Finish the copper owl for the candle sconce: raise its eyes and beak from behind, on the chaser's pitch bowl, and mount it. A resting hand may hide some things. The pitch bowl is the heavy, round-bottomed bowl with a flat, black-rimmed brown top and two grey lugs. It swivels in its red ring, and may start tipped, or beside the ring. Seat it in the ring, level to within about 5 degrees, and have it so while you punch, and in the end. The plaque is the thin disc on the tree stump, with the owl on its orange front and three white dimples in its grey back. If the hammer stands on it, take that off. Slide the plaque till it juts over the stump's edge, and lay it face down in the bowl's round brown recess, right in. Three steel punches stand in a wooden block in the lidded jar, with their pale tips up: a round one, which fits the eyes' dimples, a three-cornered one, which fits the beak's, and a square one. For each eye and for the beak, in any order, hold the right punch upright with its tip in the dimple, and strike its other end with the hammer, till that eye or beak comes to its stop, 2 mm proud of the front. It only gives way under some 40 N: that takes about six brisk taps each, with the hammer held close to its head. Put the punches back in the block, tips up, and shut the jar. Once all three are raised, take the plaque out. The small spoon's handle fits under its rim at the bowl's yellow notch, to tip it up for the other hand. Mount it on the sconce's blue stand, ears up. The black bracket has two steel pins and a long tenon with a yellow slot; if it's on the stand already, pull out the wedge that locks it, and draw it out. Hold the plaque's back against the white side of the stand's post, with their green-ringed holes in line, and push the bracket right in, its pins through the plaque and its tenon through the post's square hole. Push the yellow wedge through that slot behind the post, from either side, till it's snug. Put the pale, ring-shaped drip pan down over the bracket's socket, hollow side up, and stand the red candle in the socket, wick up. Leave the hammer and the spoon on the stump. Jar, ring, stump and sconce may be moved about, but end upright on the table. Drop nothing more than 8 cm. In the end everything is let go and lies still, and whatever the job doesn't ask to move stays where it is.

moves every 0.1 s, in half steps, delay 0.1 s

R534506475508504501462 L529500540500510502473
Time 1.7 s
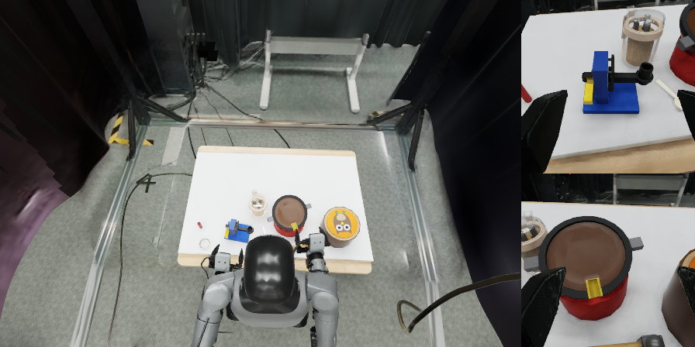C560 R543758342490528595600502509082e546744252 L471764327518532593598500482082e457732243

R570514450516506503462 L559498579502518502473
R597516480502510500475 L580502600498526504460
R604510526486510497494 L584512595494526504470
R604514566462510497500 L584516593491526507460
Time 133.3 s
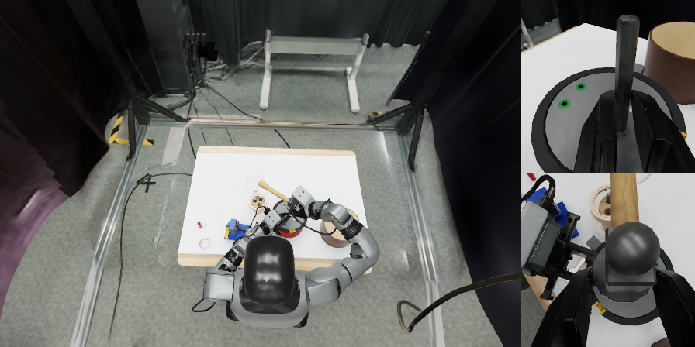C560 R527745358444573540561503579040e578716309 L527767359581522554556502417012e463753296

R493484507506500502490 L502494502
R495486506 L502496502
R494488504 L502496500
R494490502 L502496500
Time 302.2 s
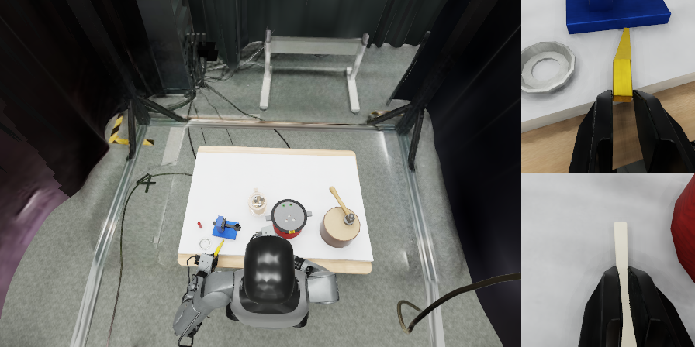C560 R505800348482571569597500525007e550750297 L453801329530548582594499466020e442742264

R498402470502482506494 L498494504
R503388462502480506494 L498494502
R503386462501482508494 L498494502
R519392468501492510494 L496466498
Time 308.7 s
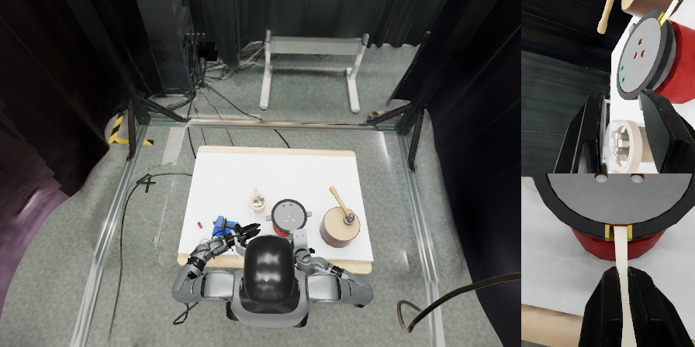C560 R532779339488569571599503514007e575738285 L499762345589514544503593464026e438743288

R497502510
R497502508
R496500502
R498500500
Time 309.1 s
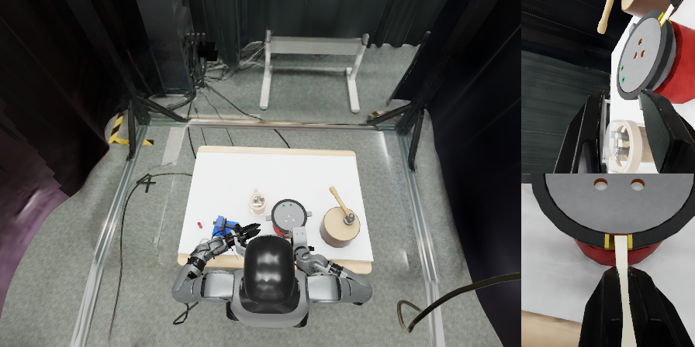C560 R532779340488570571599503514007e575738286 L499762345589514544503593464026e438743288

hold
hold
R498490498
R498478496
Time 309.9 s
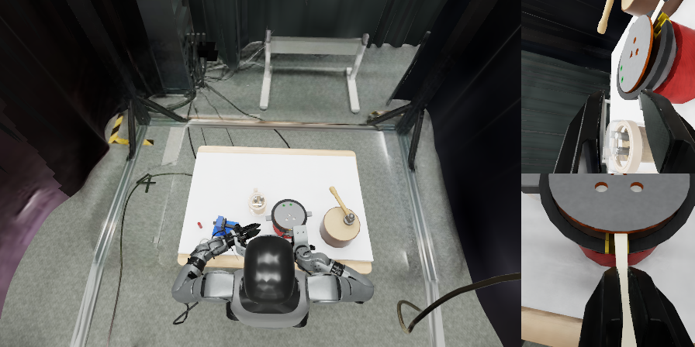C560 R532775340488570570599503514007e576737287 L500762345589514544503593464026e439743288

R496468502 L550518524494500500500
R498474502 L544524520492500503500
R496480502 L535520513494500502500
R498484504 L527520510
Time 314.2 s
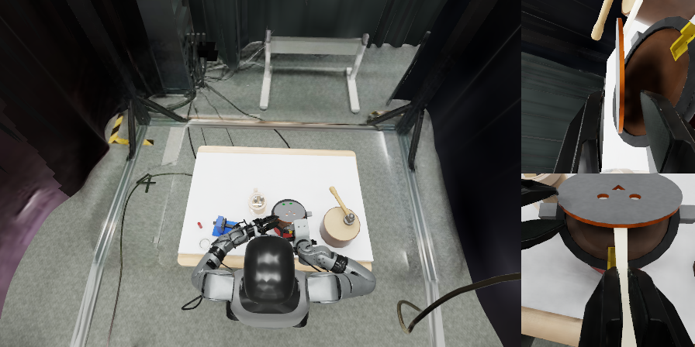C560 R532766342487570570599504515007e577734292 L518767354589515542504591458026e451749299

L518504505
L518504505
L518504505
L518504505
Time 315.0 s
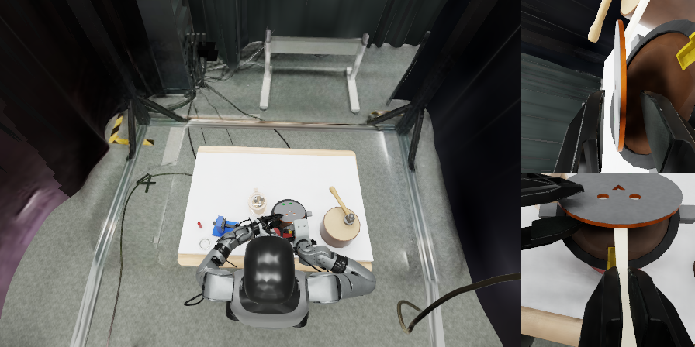C560 R532766342487570570599504515007e577734292 L522768356589517541504590457026e455749302

L506498500500500498475
L506498498500502498487
L506500498
L506500498
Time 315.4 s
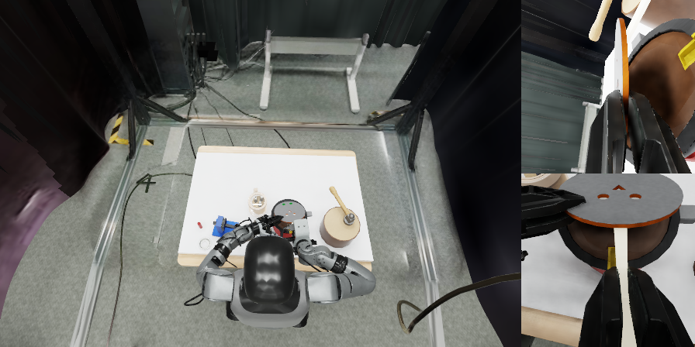C560 R531766342487570570599504515007e577734292 L522768356589516542504590457004e455749302

L506500498
L506500496
L506498496
L508498495
L508500495
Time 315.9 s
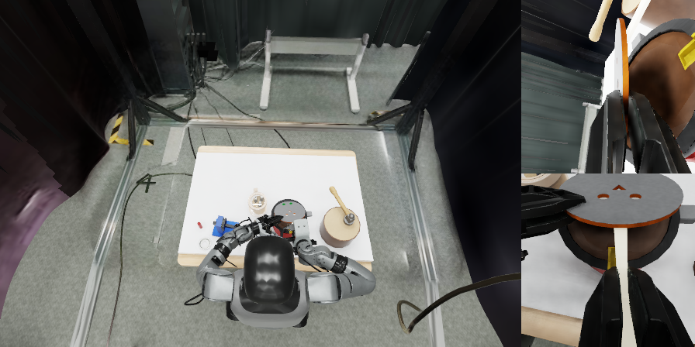C560 R532766342487570570599504515007e577734292 L522768356589516542504590457004e455749302

L506500496
L506500496
L506498498
L506500496
L506500496
L506498496
L506500496
L506500496
L506500496
L506500496
L506500498
L506498498
L504500498
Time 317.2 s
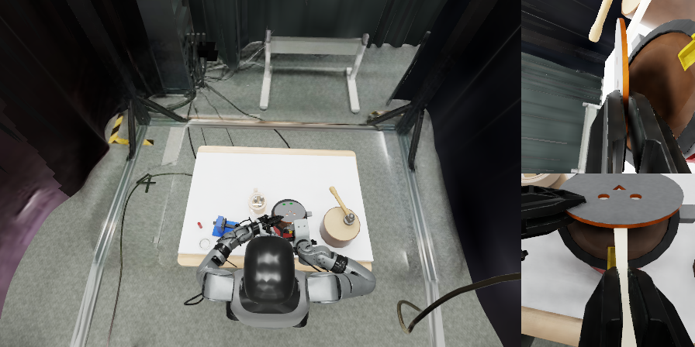C560 R532766342487570570599504515007e577734292 L522768356590516542504590457004e455749302

L504500498
L504500498
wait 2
L500482498
L498464498
L492434497
L482414501
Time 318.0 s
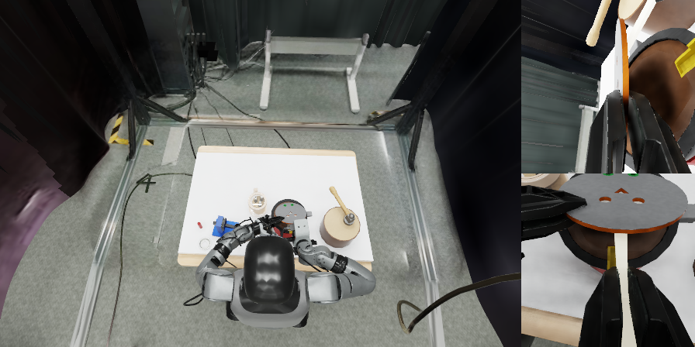C560 R532766342487570570599504514007e577734292 L522766355590518539501589455004e454749301

L484428503504496496497
R511504483 L478440500501492488497
R519508468 L468450499499488482497
R543506486 L460460501496484476497
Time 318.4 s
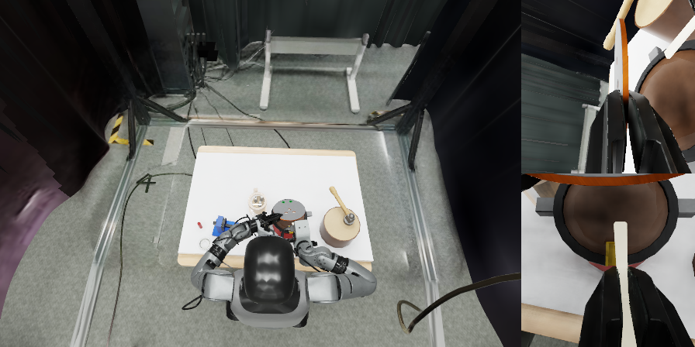C560 R534767338488572569599503514007e579731289 L518756353589516542506588454004e450749298

R559500513 L462470503498484474497
R575500532506498498494 L462478503498482474497
R556502527 L472480502500488480497
R559502529 L470482502498486478497
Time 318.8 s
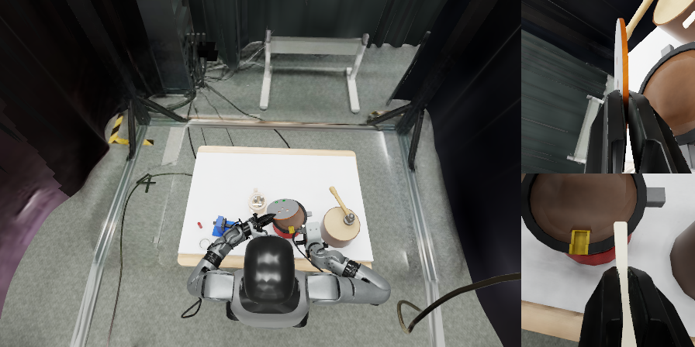C560 R543768340488571569599503515007e584724284 L513754353587508549520585451004e448749293

R567504529 L466484501498486476497
R583504531502500498494 L458490501496482474497
R556500525 L470488502499488482497
R556500525 L474486502499488484497
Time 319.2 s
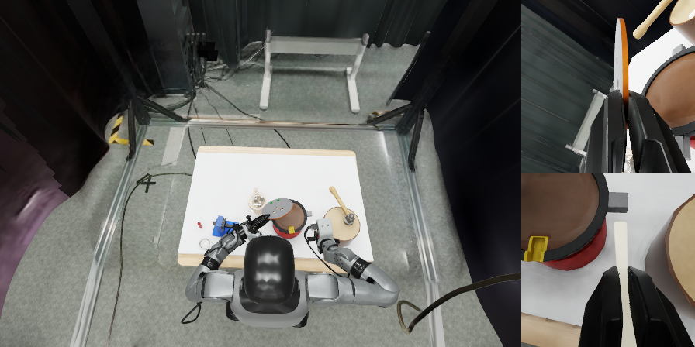C560 R554769344487571569599503516007e586717282 L508753353583499555534580451004e447749288

R560502525504500498494 L472488500499488482497
R579504528503502494494 L468488499498486480497
R581504529503500494494 L468488499498486478497
R579506528e501484510 L454490500494482474497
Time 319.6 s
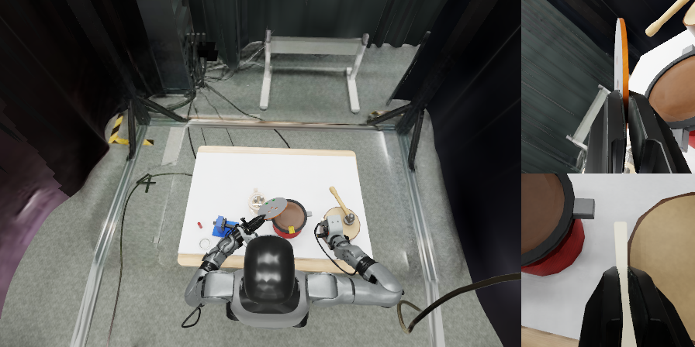C560 R563770347486571570599503516007e587714282 L504753352579493561544575451004e446749284

R576508526e501490512 L442490497489478467497
R553520516 L431490496487474465497
R535536505 L427490494485472465497
R518530503 L423488494483472465497
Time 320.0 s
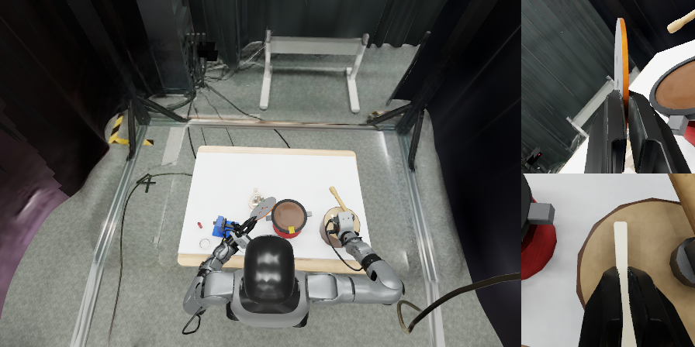C560 R573773351486570570599502517007e587713283 L495753351568486572563561452004e446749278

R516520503 L423486492483472465497
R514508501 L423486492483472465497e498488454
R512502501 L425488492481474467497
R510500501 L427488494479474470497
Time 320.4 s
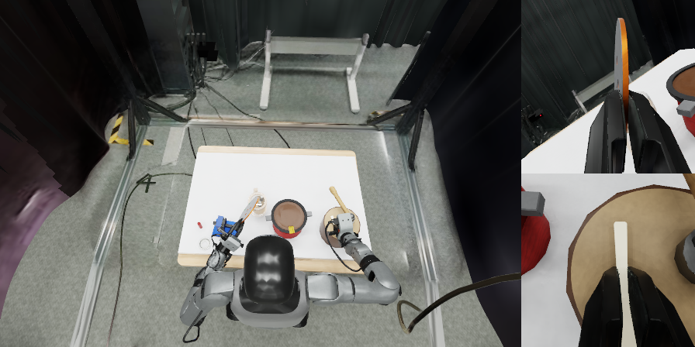C560 R573776351487570570599502517007e586716284 L482753350552485584581540457004e445747270

R510500501 L429490494478474472497
R510500501 L431494494474474474497
R510500501 L439492493474476478497
R510500501 L455492496483482485497
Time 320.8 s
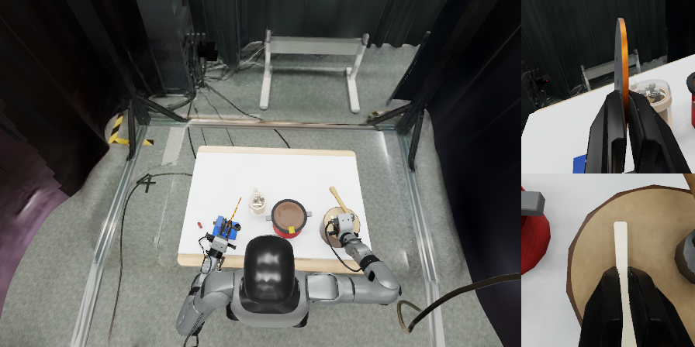C560 R573776351487570570599502517007e586716284 L469754348534493594593517467004e444743263

R510500501 L466492497485486489497
R506500500 L468494497487488491497
R504500500 L468494497485488491497
L474494496489490493497
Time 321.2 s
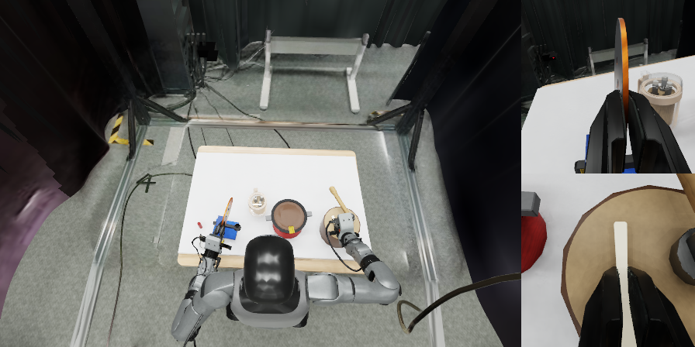C560 R574776351487570570599501516007e586716284 L464753347528499596596508472004e442740261

L478494498492492495497
L480494496492492497497
L478494496492492497497
L480494496492492497497
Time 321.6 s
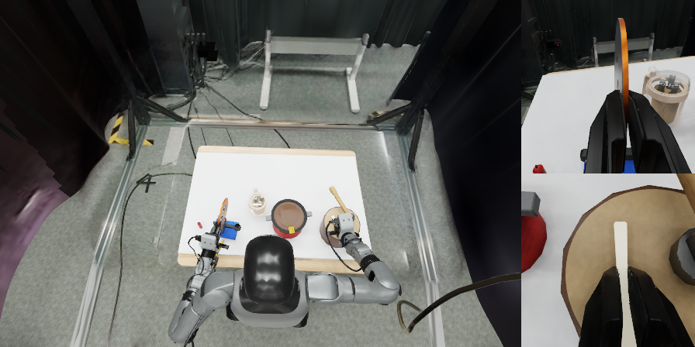C560 R574776351488570570599501516007e586716284 L461753347523504597597502477004e441738260

L482496497494494497497
L488494499
L492494499
L496494498
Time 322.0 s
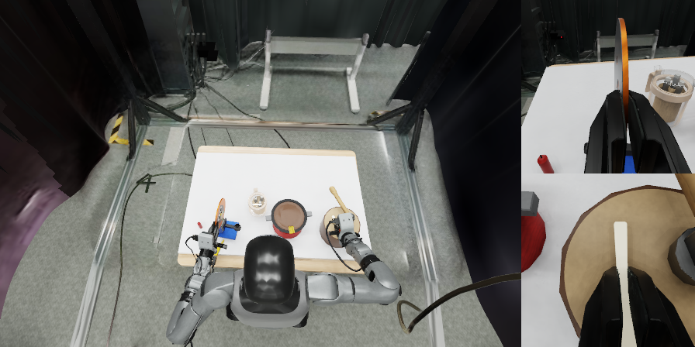C560 R574776351488570570599501516007e586716284 L459753347520507598598498480004e440736259

L496496496
L498496496
L498496498
L496494498
L496496496
L496496496
L498494498
L496494498
L498496498
L496496498
L496496496
L496496496
L496496496
L496496498
L496494498
L496496498
L496496496
L496496496
L496496498
L496494498
L496496498
L496496496
R500500500500500500514 L496496496
R500500500500500500514 L496496496
R500500500500500500511 L496494498
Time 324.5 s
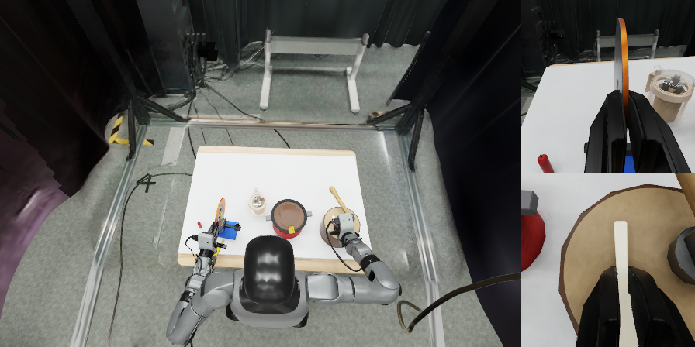C560 R575776351488570570599501516013e586716284 L459753347520507598598498480004e440736259

L496494498
L496496498
L496496498
L496496498
L496496496
L496496496
R500470496 L496496496
R497442492 L498494498
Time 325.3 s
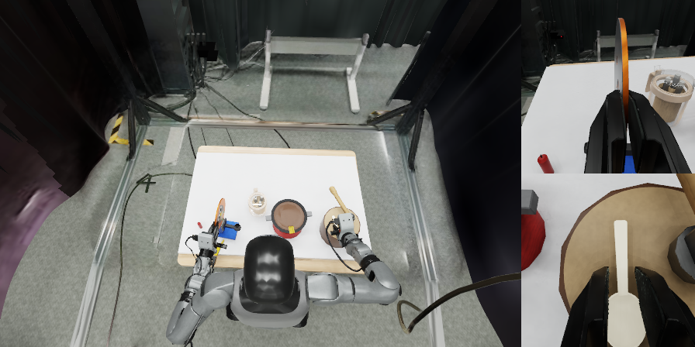C560 R575776351488570570599500517019e586715283 L459753347520507598598498480004e440736259

R453436492506492505506 L496496498
R409446497513484511506 L498496498
R371458499517476515510 L496496496
R363464497517472513507 L496496496
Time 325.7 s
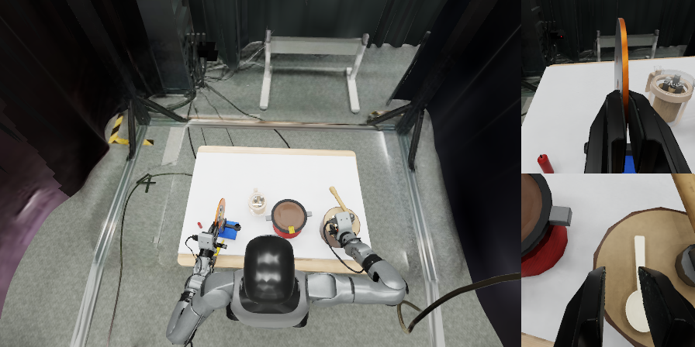C560 R567767349483568571597501522026e587709283 L459753347520507598598498480004e440736259

R355470494517470511510 L496496498
R357476488515470509507 L496496498
R358480486513470507505 L496496498
R360480483513470507500e478560548 L496496496
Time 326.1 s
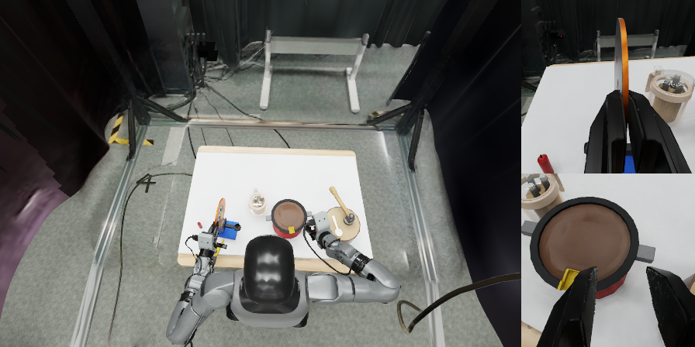C560 R542760350466557575592505538036e586717286 L459753347520507598598498480004e440736259

R360482483513468507500e469562559 L496496496
R360488479513468507500 L496496496
R364500479513470507500 L496496498
R374512480512472505500 L496496498
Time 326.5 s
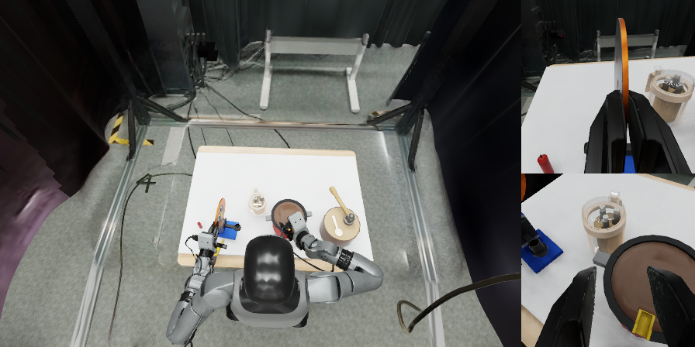C560 R517756349449547572583505555037e579728295 L459753347520507598598498480004e440736259

R384540485512474503500 L496496498
R389560489512476503500 L496496496
R393582489512476503500 L496496496
R399592490514476505500e425544510 L496496496
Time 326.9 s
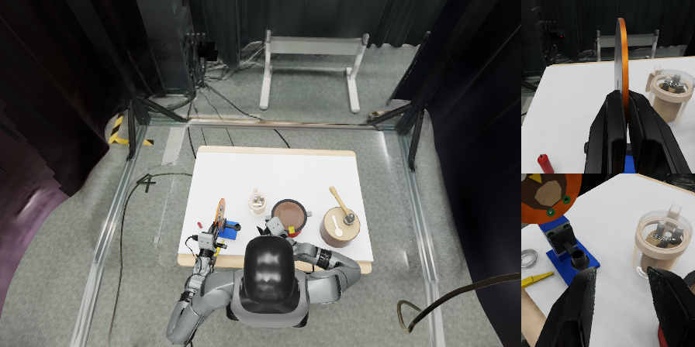C560 R497763348438540568575504566037e567740301 L459753347520507598598498480004e440736259

R417582491512480503500e434532507 L498494498
R431564490510482503500 L496494498
R447538494506488503500 L496494498
R460528499504492502500 L496496498
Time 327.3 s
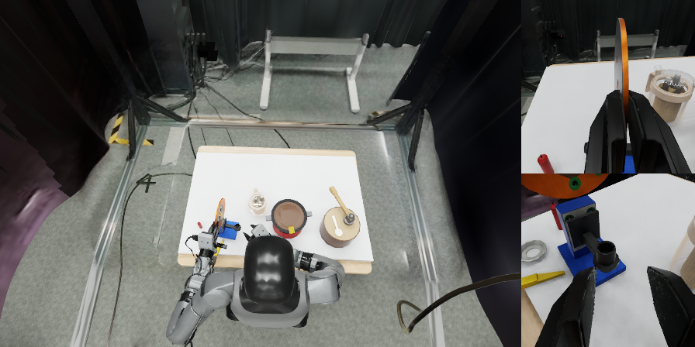C560 R485776348432535564569501573037e556746302 L459753347520507598598498480004e440736259

R466516505504494502500 L496496498
R464508505502494504500 L496496496
R474502502502494504500 L496496496
R480496496500494504500 L496496496
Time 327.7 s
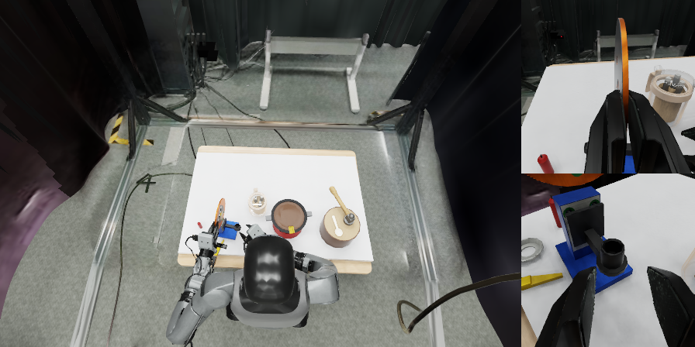C560 R481781350431535564568500574037e551747303 L459753347520507598598498480004e440736259

R483490493502496504500 L496494498
R481486492502496504500 L498494498
R481486492502496504500 L498494498
R481488490500494504500 L498496498
R481488490500494504500 L496496496
R481486490500494504500 L496498496
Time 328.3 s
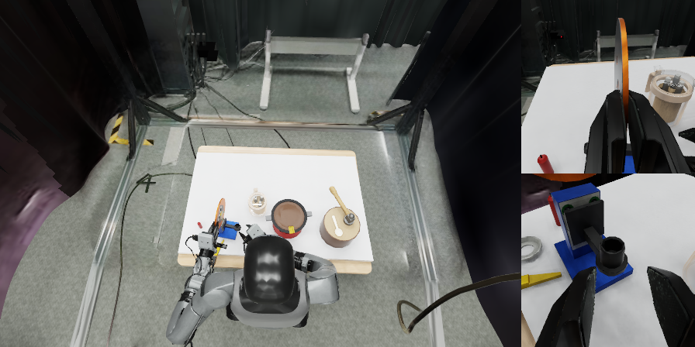C560 R481781350431535563567500574037e550747303 L459753347520507598598498480004e440736259

R481486492500494504500 L496496496
R481486492500496506500 L496496498
R481488492500496506500 L496496498
R481488492500496506500 L496496498
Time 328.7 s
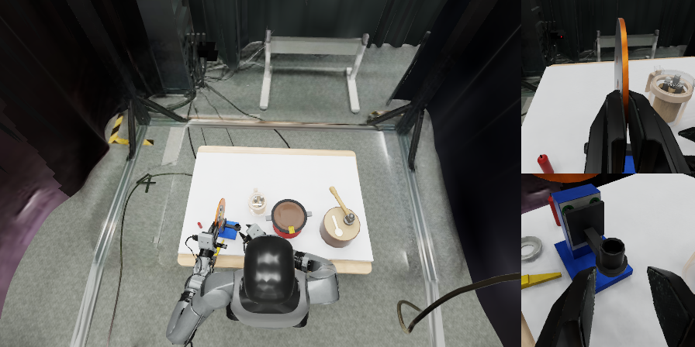C560 R481781350431535563567499574037e550747303 L459753347520507598598498480004e440736259

R481490490500496506500 L496496496
R483490489500496504500 L496498496
R483490489500496504500 L498496498
R481490490500494504500 L498494500
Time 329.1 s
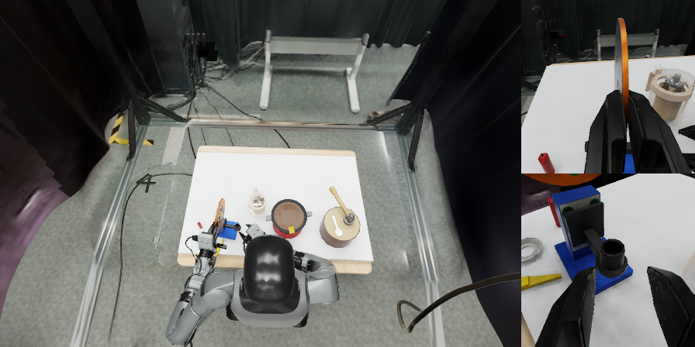C560 R481781350431535563567499574037e550747303 L458753347520508598598498480004e440736259

R481488490500494504500 L498494498
R481488490500494504500 L498496498
R483488489500496504500 L498496498
R481488490500496506500 L498494500
R481488490500496506500 L498494498
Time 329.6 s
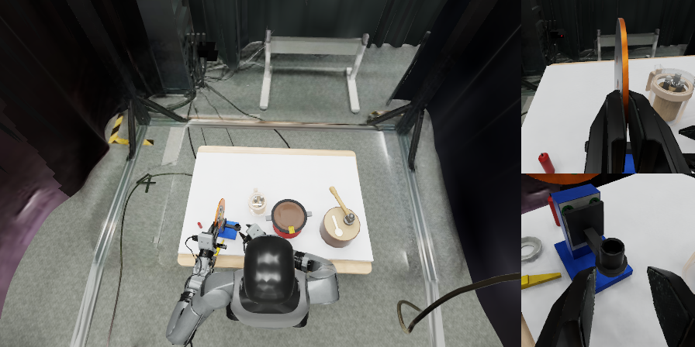C560 R481781350431535563567499574037e550747303 L458753347520508598598498480004e440736259

R481490490500496506500 L498496498
R483490489500496504500 L498496498
R483490489500494504500 L498494500
R483490489500494504500 L498494498
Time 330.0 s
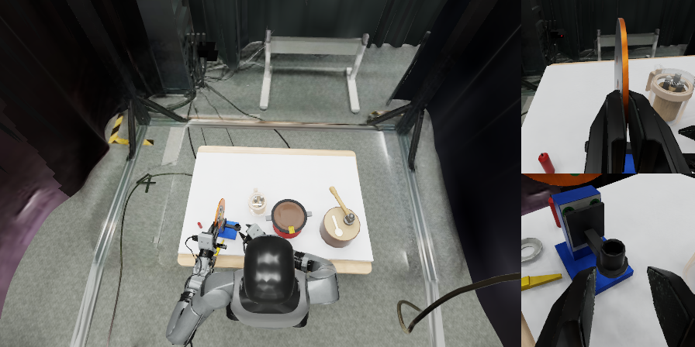C560 R481781350431535563567499574037e550747303 L458753347520508598598498480004e440736259

R481490490500494504500 L498496498
R481488490500496504500 L498496498
R481488490500496504500 L498494500
R477490494500494506500 L498496498
R472492496500494506500 L498496498
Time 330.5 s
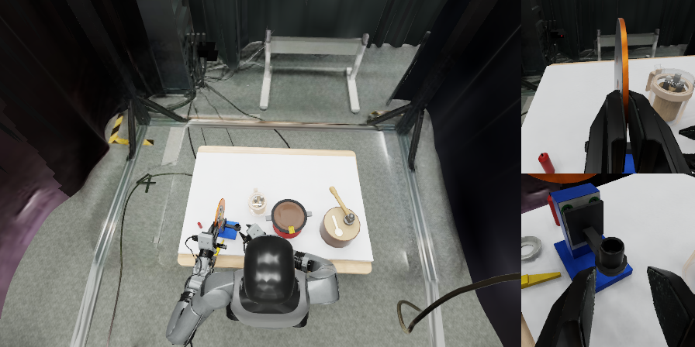C560 R481781350431535563567499574037e550747303 L458753347520508598598498480004e440736259

R472494498500496506500 L498496498
R478492496 L498494498
R481490494502496504500 L498496498
R481488494502494504500 L498494500
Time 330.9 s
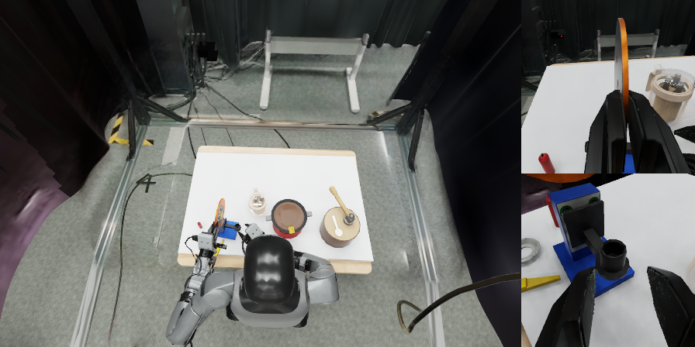C560 R479782351431535563568500574037e548747303 L458753347520508598598498480004e440736259

R481488494502494504500 L498494500
R481488492502494504500 L498496500
R481488492500496504500 L500496500
R481488492500496504500
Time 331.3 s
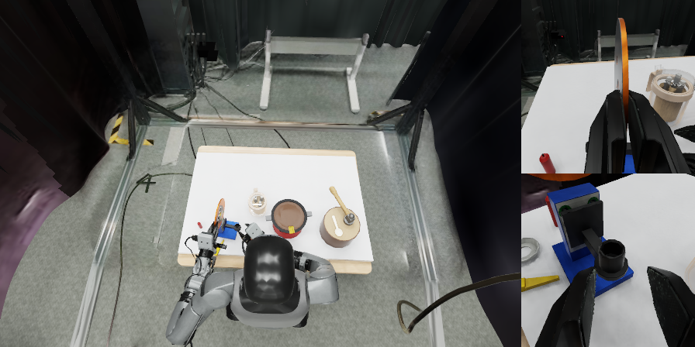C560 R480782351431535563567499574037e548747303 L458753347520507598598498480004e440736259

R481488490500496504500
R481486490500494506500
R479486490500494506500
R481486490500494506500
R481486492502496506500
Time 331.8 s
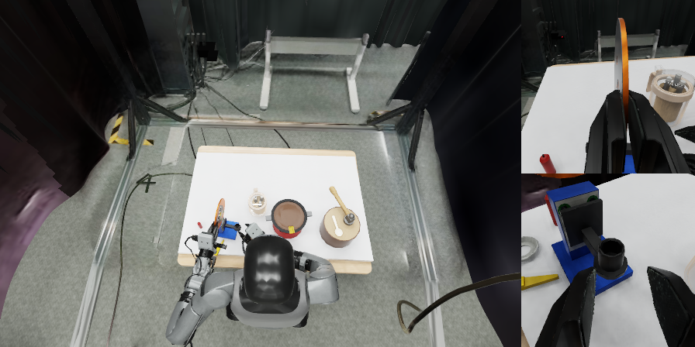C560 R480782351431536563567499574037e548747303 L458753347520507598598499480004e440736259

R481486492502496506500
R479486490500496506500
R481488490500494504500
R481488490500494504500
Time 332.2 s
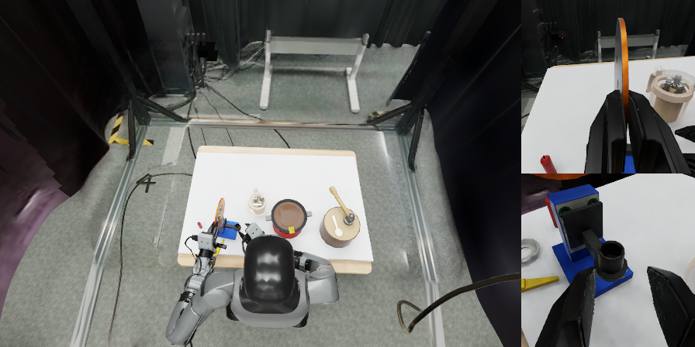C560 R480782351431535563567499574037e548747303 L458753347520507598598499480004e440736259

R481488490500496504500
R481488490500496506500
R479488490500494506500
R479488490500494506500
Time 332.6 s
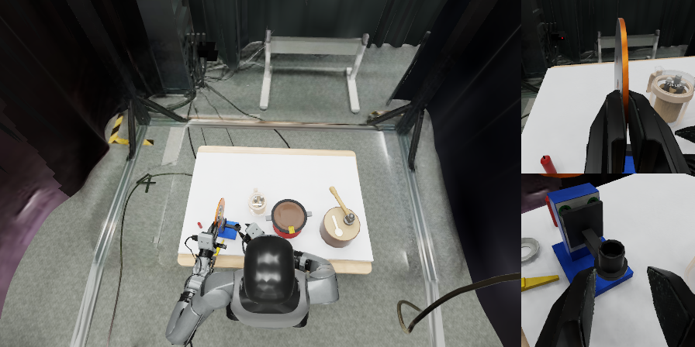C560 R480782351431535563567499574037e548747303 L458753347520507598598499480004e440736259

R481490490500496504500
R481488490500496504500
R481488490500496504500
R481488490500494504500
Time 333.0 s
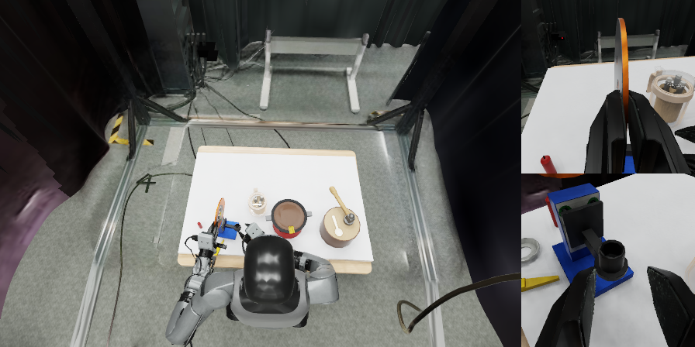C560 R479782351431535563567499574037e548747303 L458753347520507598598499480004e440736259

R481488490500494506500
R481488490500494506500
R471488494500496506500
R464492499500496506500
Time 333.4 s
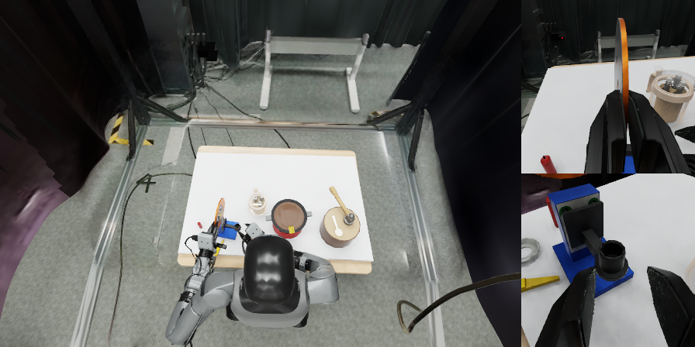C560 R479782351431535563567500574037e548747303 L458753347520507598598499480004e440736259

R462494501500496506500
R466492501502496506500
R472492498502496506500
R472492500502494504500
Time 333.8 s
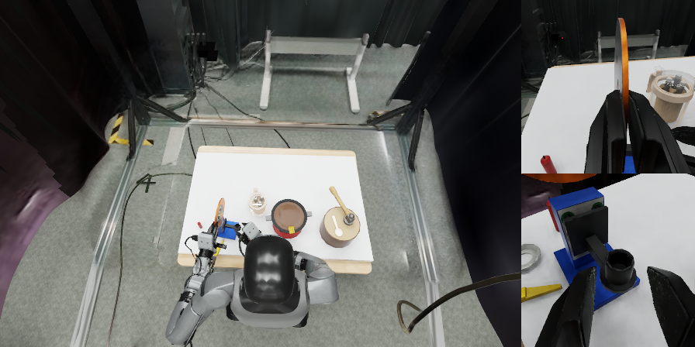C560 R476783352431534563568501574037e544748304 L458753347520507598598499480004e440736259

R470492500502494504500
R470494500502494504500
R474494498502496506500
R478492496502496504500
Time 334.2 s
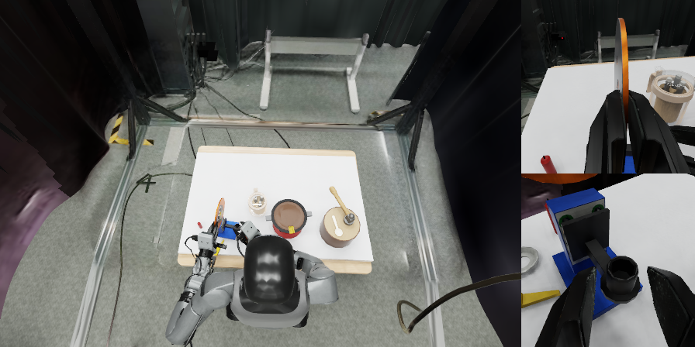C560 R474784354431534563568501574037e542747305 L458753347520507598598499480004e440736259

R479488494502496504500
R479486492502494504463
R479488490502494504463
R479488490502494504477
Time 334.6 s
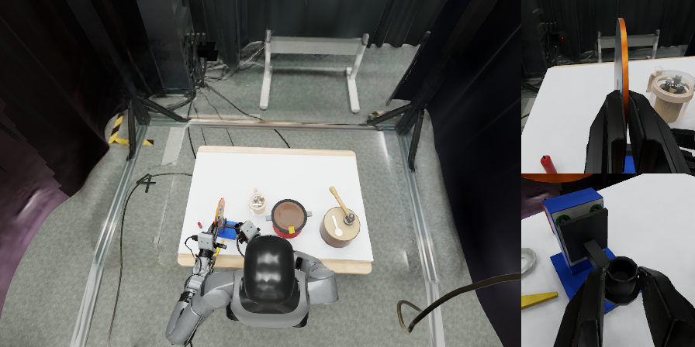C560 R474784354431534564568500574021e541747305 L458753347520507598598499480004e440736259

R481488492502494504480
R479488492500494504480
R479488492500494504480
R481488490500494504490
